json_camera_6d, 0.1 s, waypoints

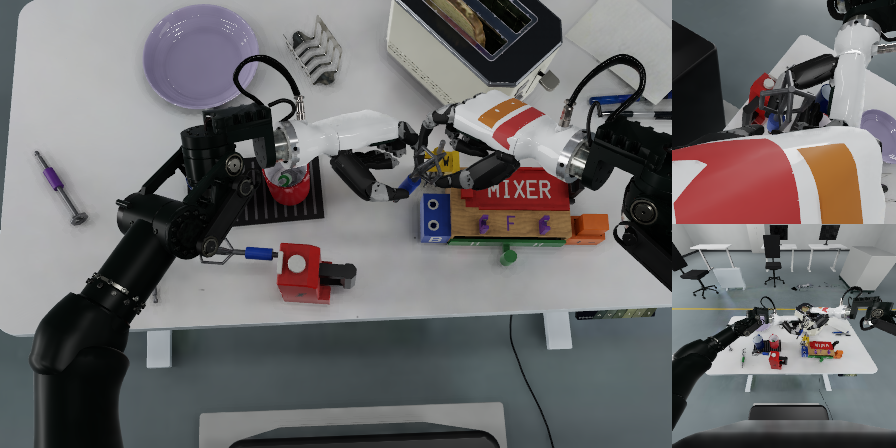R 111 -70 802, -75 39 54, -48 -88 -2, 35, tips -51 104 196, -57 159 213, -55 106 159, -75 108 152, -96 111 146. L 92 -44 836, 78 63 -1, 60 -73 32, 14, tips 35 118 187, 39 166 195, 42 129 142, 58 138 132, 77 146 123. Camera 1075, 0 -26 -97
{"right": {"position": [0.111, -0.070, 0.802], "rotation": [-0.462, 0.272, -0.844, -0.475, -0.880, -0.023], "gripper": 0.035, "thumb": [-0.051, 0.104, 0.196], "index": [-0.057, 0.159, 0.213], "middle": [-0.055, 0.106, 0.159], "ring": [-0.075, 0.108, 0.152], "little": [-0.096, 0.111, 0.146]}, "left": {"position": [0.092, -0.044, 0.836], "rotation": [-0.192, 0.255, 0.948, 0.601, -0.733, 0.319], "gripper": 0.014, "thumb": [0.035, 0.118, 0.187], "index": [0.039, 0.166, 0.195], "middle": [0.042, 0.129, 0.142], "ring": [0.058, 0.138, 0.132], "little": [0.077, 0.146, 0.123]}}

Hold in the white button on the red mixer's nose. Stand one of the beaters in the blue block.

{"right": {"position": [0.100, -0.062, 0.813], "rotation": [-0.455, 0.253, -0.854, -0.481, -0.877, -0.004], "gripper": 0.040, "thumb": [-0.051, 0.105, 0.196], "index": [-0.057, 0.159, 0.213], "middle": [-0.055, 0.106, 0.159], "ring": [-0.075, 0.108, 0.152], "little": [-0.096, 0.111, 0.146]}, "left": {"position": [0.093, -0.044, 0.837], "rotation": [-0.183, 0.254, 0.950, 0.604, -0.733, 0.313], "gripper": 0.001, "thumb": [0.035, 0.117, 0.187], "index": [0.039, 0.166, 0.195], "middle": [0.042, 0.129, 0.142], "ring": [0.058, 0.138, 0.132], "little": [0.077, 0.146, 0.123]}}
